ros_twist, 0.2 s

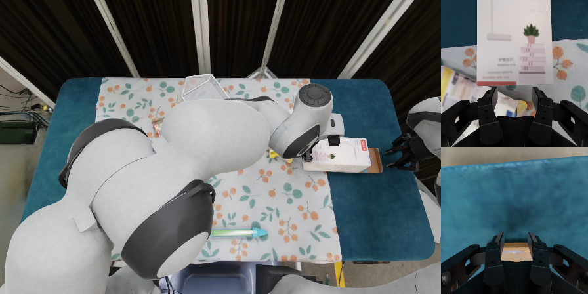R 462 -606 39, 0 18 -98, -100 1 0, 36. L 462 -287 79, 0 -26 -97, -100 0 0, 50. Camera 151 -12 834, 37 2 -93, 6 -100 1

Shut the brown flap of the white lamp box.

right_twist: {linear: {x: 0.000, y: 0.015, z: -0.063}, angular: {x: 0.00, y: 0.00, z: 0.00}}
right_gripper: {position: 0.036}
left_twist: {linear: {x: 0.000, y: 0.000, z: 0.000}, angular: {x: 0.00, y: 0.00, z: 0.00}}
left_gripper: {position: 0.050}
